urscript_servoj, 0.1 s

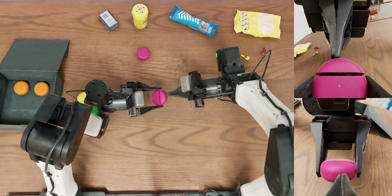R joints 9 98 57 -28 -69 -81, 303 -44 160, -2 94 -33, 97 9 21, 0. L joints -18 115 32 80 67 15, 298 -8 137, 10 -100 -2, -97 -9 -22, 49. Camera 31 31 906, 33 -1 -94, -1 -100 1
servoj([0.1495, 1.7082, 0.9935, -0.4873, -1.2101, -1.4123]) # right
rq_move(255) # right
servoj([-0.3089, 2.0030, 0.5657, 1.3919, 1.1612, 0.2600]) # left
rq_move(117) # left

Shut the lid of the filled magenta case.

servoj([0.1756, 1.7019, 0.9910, -0.4663, -1.2266, -1.3683]) # right
rq_move(138) # left
